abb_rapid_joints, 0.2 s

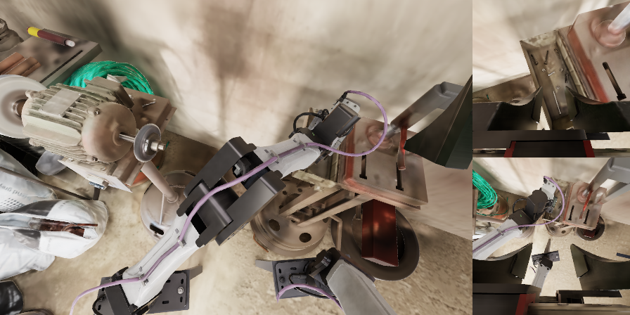R joints -40 63 104 -90 -20 -21, 163 -288 1355, 69 -14 -71, -20 -98 0, 87. L joints -56 143 112 -2 -10 -8, 385 -325 1042, 61 -60 -53, -69 -73 3, 49. Camera 60 8 1552, 46 -7 -88, -8 -100 4
T_ROB_R: MoveAbsJ [-40.1,62.9,103.7,-90.0,-20.0,-21.3], vmax, fine, tool0;
T_ROB_R: g_MoveTo 87.0;
T_ROB_L: MoveAbsJ [-56.1,142.9,112.3,-1.6,-10.0,-8.3], vmax, fine, tool0;
T_ROB_L: g_MoveTo 49.0;

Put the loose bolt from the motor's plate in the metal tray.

T_ROB_L: MoveAbsJ [-46.6,143.8,118.1,-14.1,-19.3,-21.4], vmax, fine, tool0;
T_ROB_L: g_MoveTo 49.7;
